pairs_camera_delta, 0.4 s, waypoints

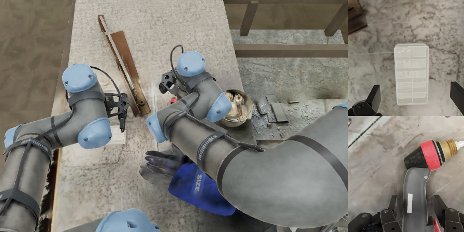R 46 -10 1021, 0 42 91, 56 -75 35, 50. L -224 41 929, 0 43 90, 5 90 -43, 87. Camera 944, 1 -43 -90

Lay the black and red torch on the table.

R: position x=+0 y=+2 z=+4 rotation rx=-0.2 ry=+0.0 rz=+0.0 grip=-41 | L: position x=+0 y=+0 z=+0 rotation rx=+0.1 ry=+0.0 rz=+0.0 grip=-1
